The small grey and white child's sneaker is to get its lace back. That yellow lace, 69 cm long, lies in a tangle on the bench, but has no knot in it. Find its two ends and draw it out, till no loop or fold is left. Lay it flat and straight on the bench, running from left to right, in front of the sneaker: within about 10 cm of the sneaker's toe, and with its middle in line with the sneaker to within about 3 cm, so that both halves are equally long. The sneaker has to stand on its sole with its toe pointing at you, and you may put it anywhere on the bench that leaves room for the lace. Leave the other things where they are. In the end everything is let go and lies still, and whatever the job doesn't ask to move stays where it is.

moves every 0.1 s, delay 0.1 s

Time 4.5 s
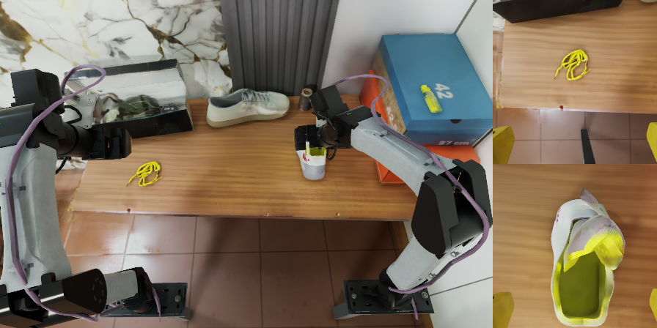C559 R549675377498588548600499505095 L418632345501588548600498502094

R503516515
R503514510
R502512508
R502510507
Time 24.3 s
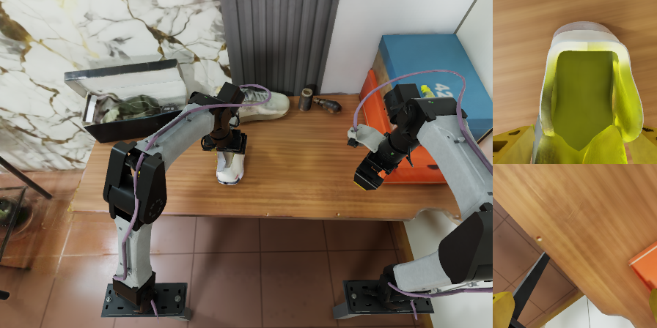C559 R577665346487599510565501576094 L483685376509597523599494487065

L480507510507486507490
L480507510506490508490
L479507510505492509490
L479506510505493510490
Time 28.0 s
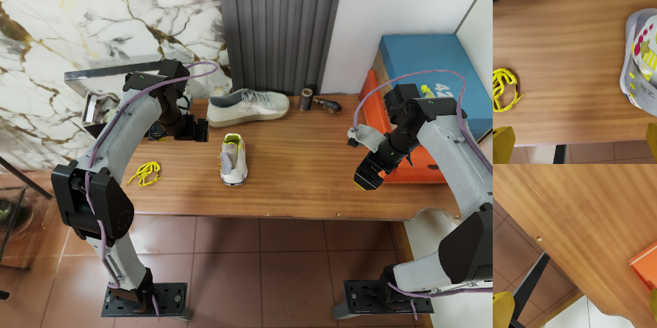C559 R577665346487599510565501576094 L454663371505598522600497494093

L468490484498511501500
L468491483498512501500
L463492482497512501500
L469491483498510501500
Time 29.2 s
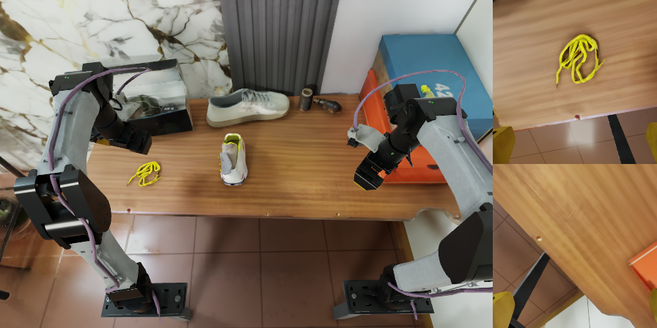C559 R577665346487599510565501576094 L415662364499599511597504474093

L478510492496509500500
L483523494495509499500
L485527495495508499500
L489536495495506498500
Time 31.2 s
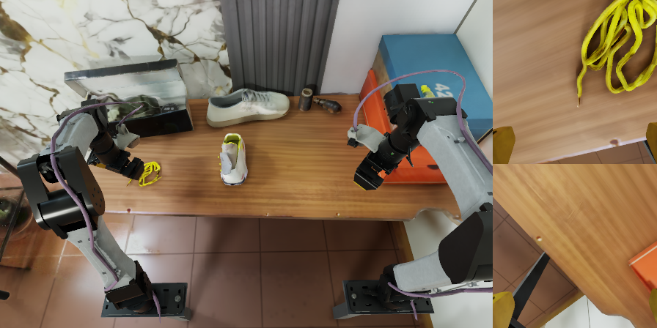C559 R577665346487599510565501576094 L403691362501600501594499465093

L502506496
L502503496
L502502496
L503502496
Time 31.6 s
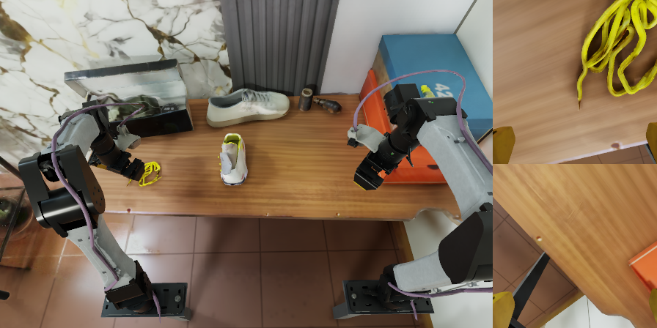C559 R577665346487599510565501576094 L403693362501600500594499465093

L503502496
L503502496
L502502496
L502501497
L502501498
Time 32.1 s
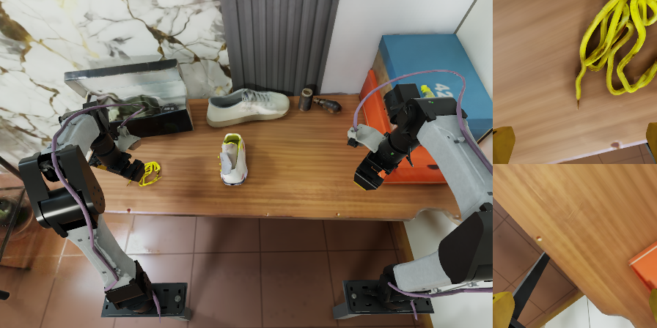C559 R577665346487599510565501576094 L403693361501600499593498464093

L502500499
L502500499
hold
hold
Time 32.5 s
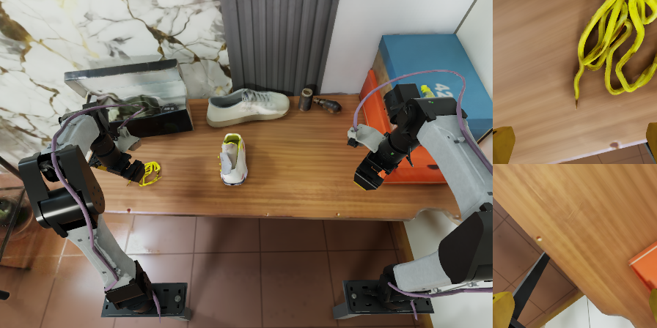C559 R577665346487599510565501576094 L404694361502600499593498464093

hold
hold
L500505501500500500460
L500512501500499500460
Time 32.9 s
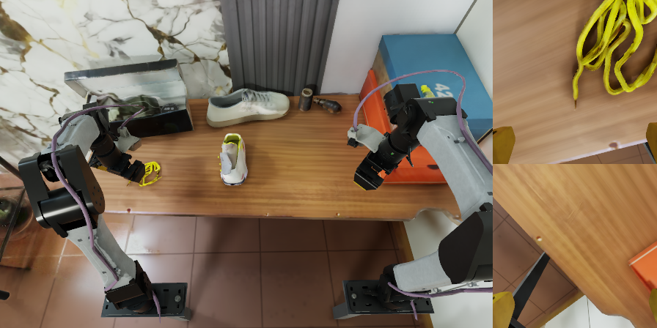C559 R577665346487599510565501576094 L404694361502600499593497464084

L500518503500499500460
L499522505501499501467
L498522507501499501478
L498520508502498501493
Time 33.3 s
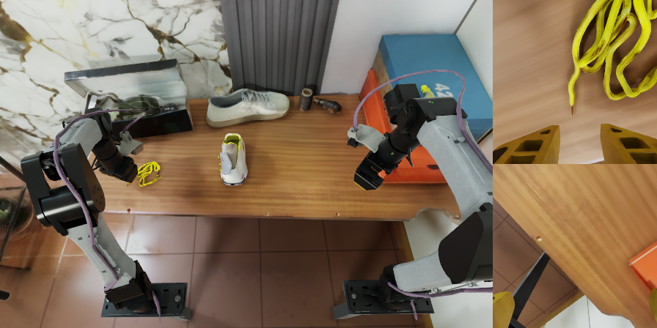C559 R577665346487599510565501576094 L404699360503600497593496464025

L498514509502498501500
L498512508502498501500
L499511507
L499512505
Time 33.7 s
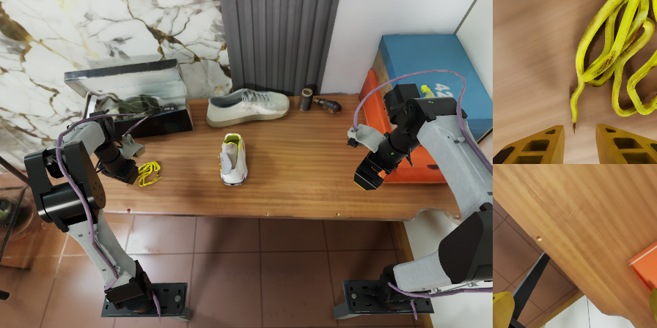C559 R577665346487599510565501576094 L404703361503600497593496465022

L499513504
L499512505
L499512505
L499508505
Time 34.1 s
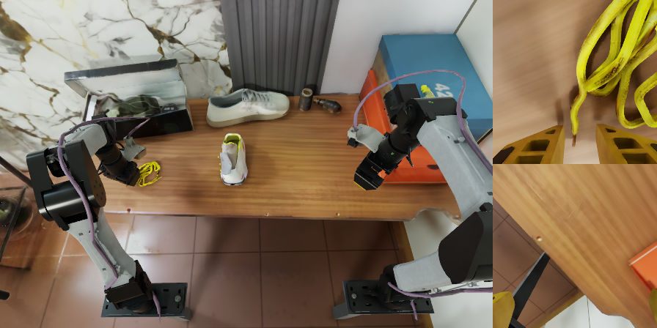C559 R577665346487599510565501576094 L404706361503600497593496465022

L499506505
L499505504
L499505504
L499505504
L499505505
L499505505
L499505504
L499505504
L499505504
L500505504
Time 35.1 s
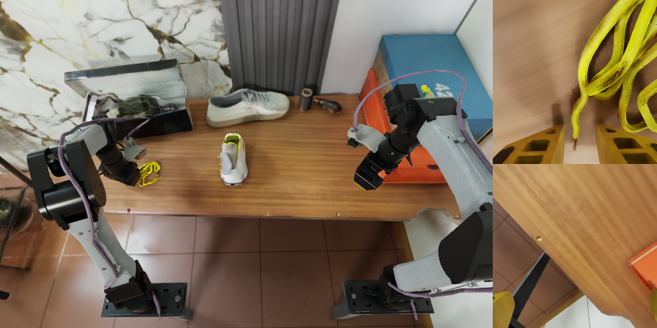C559 R577665346487599510565501576094 L404706361503600497594496465022

L500505503
L499505503
L499505502
L499505502
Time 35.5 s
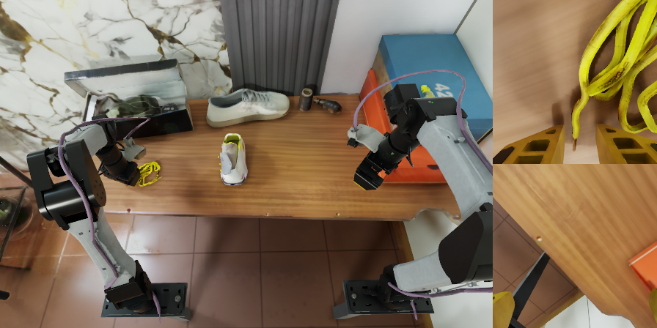C559 R577665346487599510565501576094 L404706361503600497594496466022

L499505502
L499505502
L499505503
L499505503
L499505502
L499501503501501501478
L499497502501501501478
L501497500500501500493
L501497498
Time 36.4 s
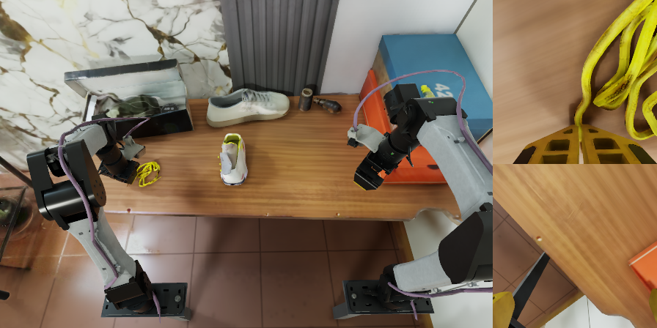C559 R577665346487599510565501576094 L403706362502600499594498466001

L504482497501500500500
L508466496503499500500
L512443495508496501499
L515420494514495502499
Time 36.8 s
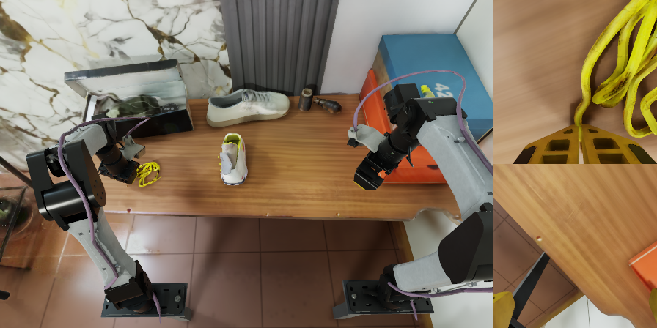C559 R577665346487599510565501576094 L404705362502600499595498468001

L518404494519493502499
L520402491521492501499
L521406489520491500499
L520408490520491499499
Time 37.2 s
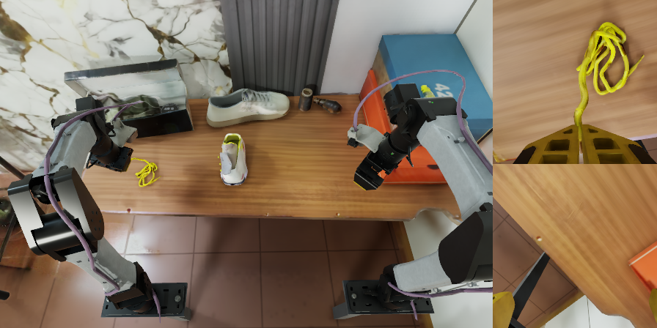C559 R577665346487599510565501576094 L408679361499598519596506474001

L520406491521491499499
L519404490522490499499
L520403489523490498499
L520404487523491498499
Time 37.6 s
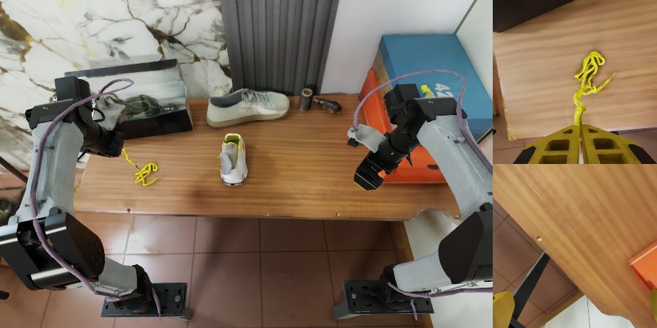C559 R577665346487599510565501576094 L413653360497592539598510485001

L520405486523491497499
L520406484523491497499
L528411482521490494499
L535416480519489492499
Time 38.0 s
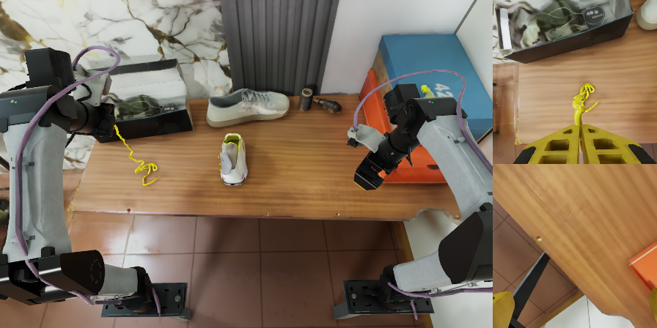C559 R577665346487599510565501576094 L418629360496582557599509493001

L552446478510488486499
L562477478501486481499
L567510480491485478499
L565523483486483478499
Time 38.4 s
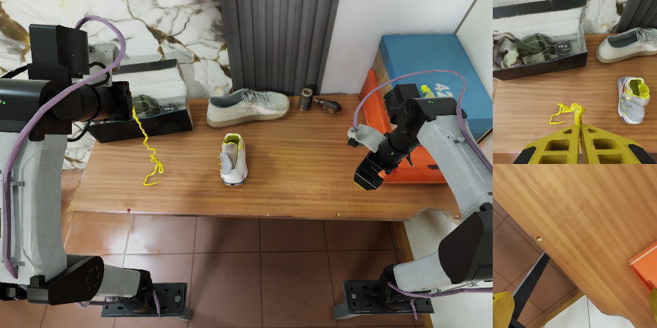C559 R577665346487599510565501576094 L440610356507574567600493498001

L562521484487481478499
L561519485488480478499
L562518486488480478499
L563520488487480479499
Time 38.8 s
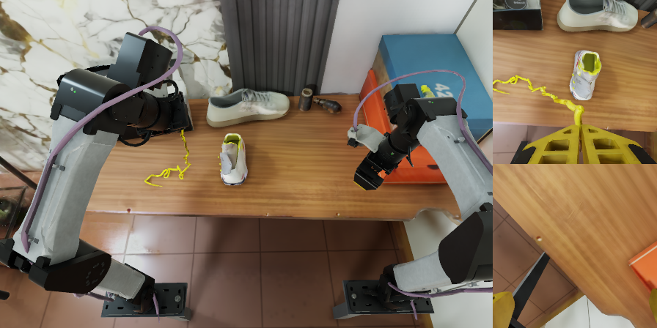C559 R577665346487599510565501576094 L465619351517583553596474510001

L562525490486480481499
L563528491485481481499
L561532493485481483499
L559535494485481485499
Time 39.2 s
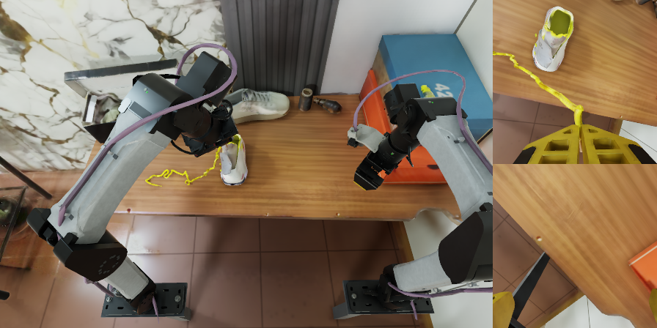C559 R577665346487599510565501576094 L488631346523589539588464530001

L554542495485481490499
L549547496484482493499
L540553497484482498499
L533556498485483502499
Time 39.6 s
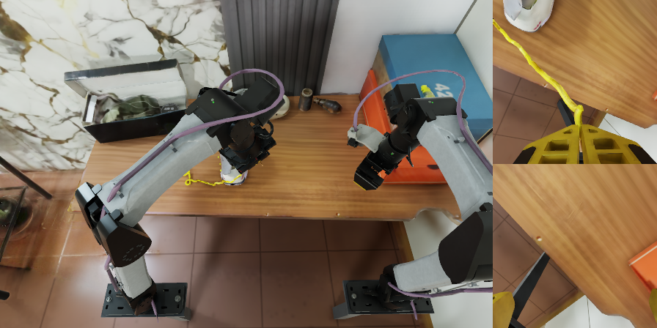C559 R577665346487599510565501576094 L506649344523594525580467551001

L527559497486484506499
L523561496486484509499
L519561496487485510499
L517559497488486511499
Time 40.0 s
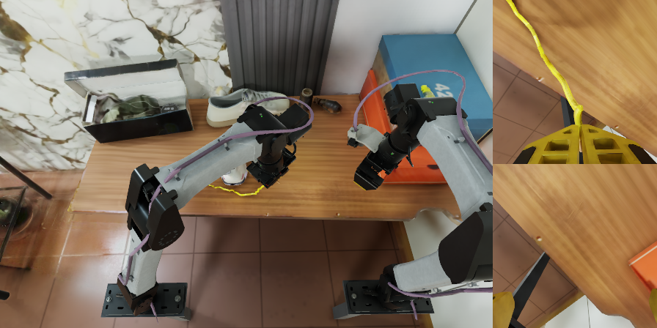C559 R577665346487599510565501576094 L515673343511599511573485567001

L514549499492489508499
L511542499495491506499
L505533498498494503499
L503530499500496501499
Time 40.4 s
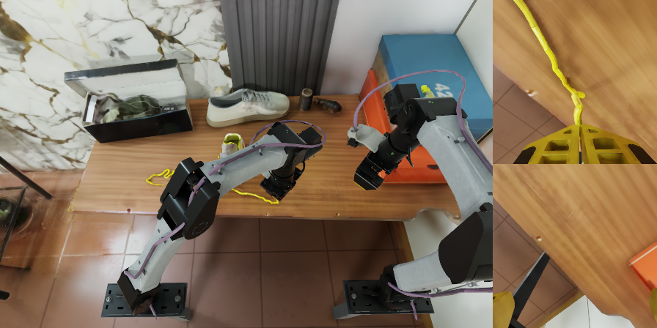C559 R577665346487599510565501576094 L520694342500600500566500575001

L500530498
L500532499
L501520500
L499511498
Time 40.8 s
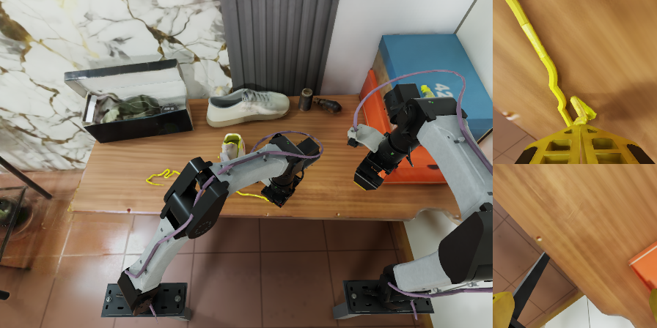C559 R577665346487599510565501576094 L520703342501600500564499577000

L498502499
L497502497
L497501497500501503500
L497501497500501503500
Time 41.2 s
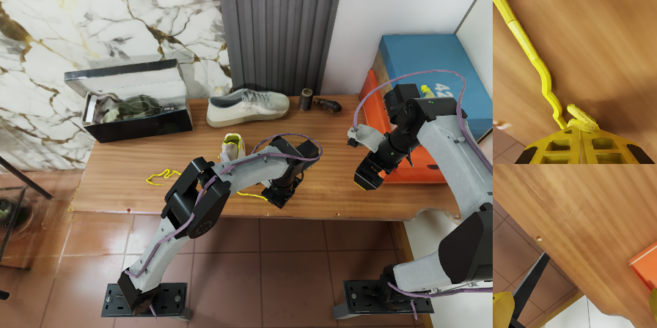C559 R577665346487599510565501576094 L521705342501600501563499577000

L497501497
L497501497
L497501497
L497501498
L497501498
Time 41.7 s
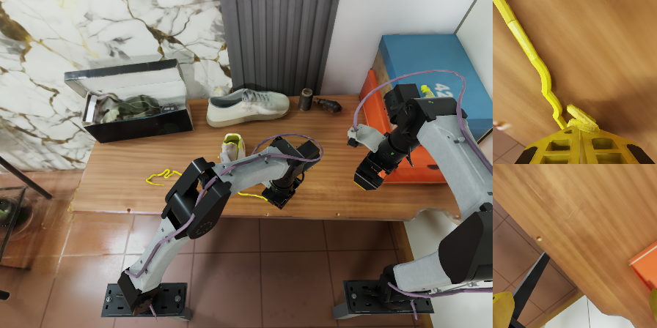C559 R577665346487599510565501576094 L521705342500600502564498577000

L497501498
L497501498
L507497498499500496500
L517494498499499491500
L525495498500499487500
L531496499500498484500
L536496499501499481500
L534496499501499482500
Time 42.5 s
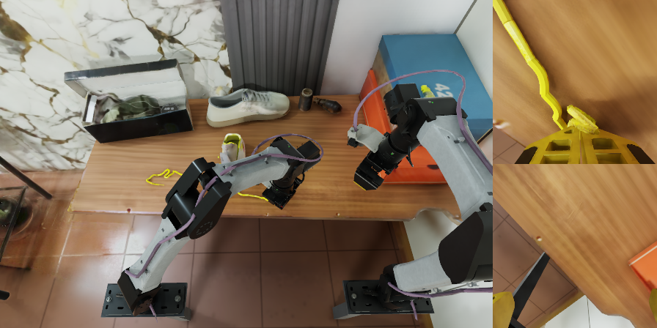C559 R577665346487599510565501576094 L521706342501600502563498578000

L538497499501500480500
L540497499500501480500
L542498499501501479500
L542498499501501479500
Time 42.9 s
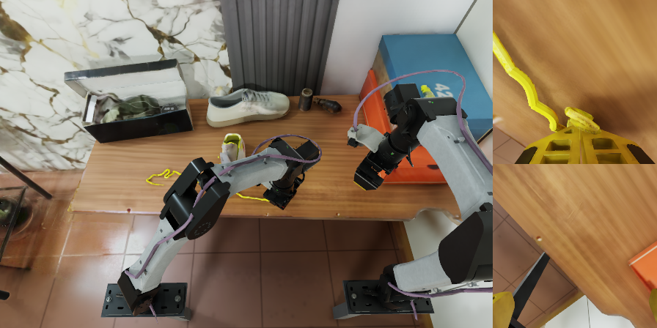C559 R577665346487599510565501576094 L524706342507600502561494579000

L534498500501501483500
L526499502501500485500
L522499502501500488500
L517499501501500490500
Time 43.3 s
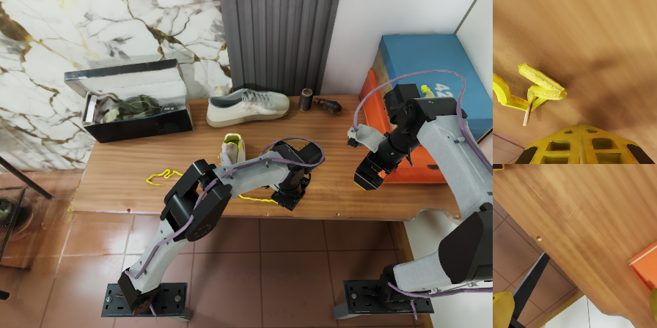C559 R577665346487599510565501576094 L531706341519598502560487579000

L513500501501500492500
L510500501500500494500
L509500501500500495500
L508500501500500495500
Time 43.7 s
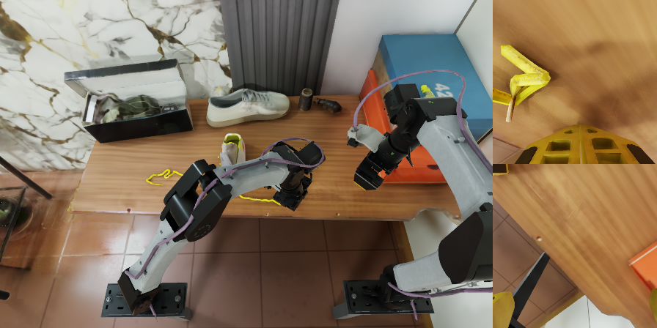C559 R577665346487599510565501576094 L534706341523597502559484579000

L506500500500500496500
L504500500
hold
hold
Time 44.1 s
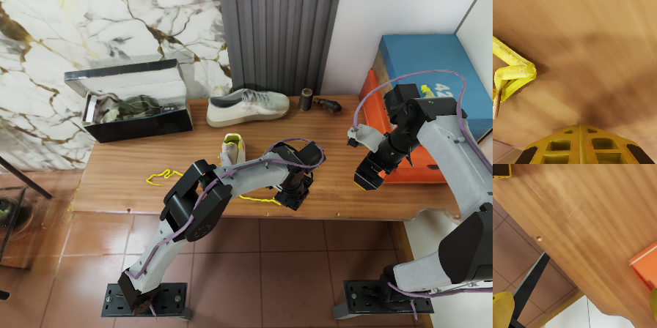C559 R577665346487599510565501576094 L535706342526597502559482579000

hold
hold
hold
hold
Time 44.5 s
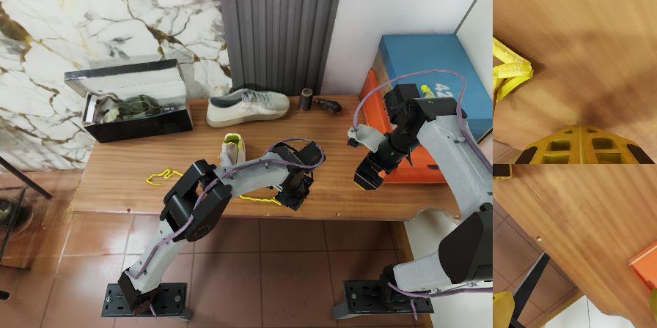C559 R577665346487599510565501576094 L536706342527596502559482579000

R500500500500500500460 L493483497501501504522
R500500500500500500460 L488465494501502508522
R500500500500500500460 L471451492500503512515
R499500500500500500471 L458438494501502514500
